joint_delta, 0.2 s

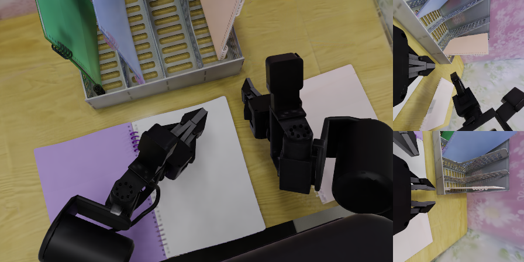R joints 19 -20 17 -143 -52 53 -62, 341 -149 145, 73 -8 -67, -11 -99 1, 31. L joints 16 26 -30 -126 4 25 -18, 320 -27 124, 53 -76 -37, -82 -57 0, 0. Camera 154 27 839, 20 -6 -98, -28 -96 0

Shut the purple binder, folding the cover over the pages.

R492510510502495511487501 L510517515496514488496500
